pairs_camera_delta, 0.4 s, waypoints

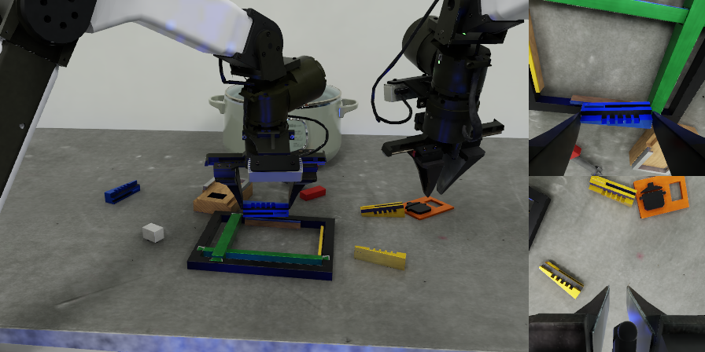R 227 16 690, 2 81 58, 95 -19 23, 16. L 2 37 769, 0 80 60, -100 0 -1, 67. Camera 368, 0 -93 -37

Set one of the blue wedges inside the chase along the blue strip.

R: position x=+0 y=+0 z=+0 rotation rx=+0.0 ry=+0.0 rz=+0.0 grip=-1 | L: position x=+0 y=+14 z=+7 rotation rx=-0.1 ry=-0.1 rz=+0.1 grip=-11
